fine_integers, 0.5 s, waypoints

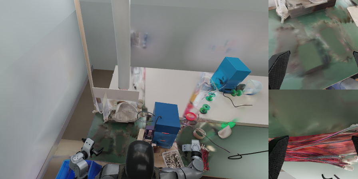R 218 -430 18, -4 -35 -94, 99 -13 0, 82. L 163 269 188, 73 -36 -59, -41 -91 5, 82. Camera -101 33 1047, 66 4 -75, 9 -100 3
21787,-42999,1789,21661,18944,-3916,8161,16339,26927,18815,25553,-5156,12847,8220

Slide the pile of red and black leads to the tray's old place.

20922,-45949,1685,20662,18948,-4683,8220,16337,26925,18816,25553,-5160,12845,8220
